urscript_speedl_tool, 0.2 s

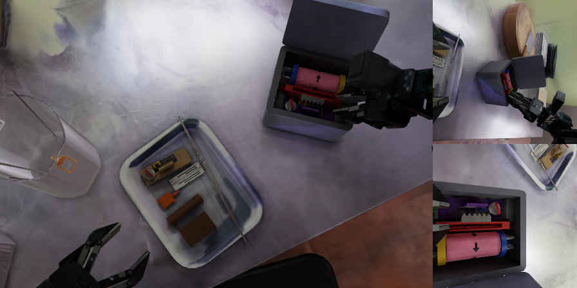R 225 890 244, -51 85 14, 25 -1 97, 20. L -129 795 6, 63 37 68, 74 0 -68, 53. Camera 1006, 0 98 19, 100 0 0

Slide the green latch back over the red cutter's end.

speedl(in_tool([-0.001, 0.019, 0.000, 0.00, 0.00, 0.00]), a=5) # right
rq_move(206) # right
speedl(in_tool([0.000, 0.000, 0.000, 0.00, 0.00, 0.00]), a=5) # left
rq_move(126) # left
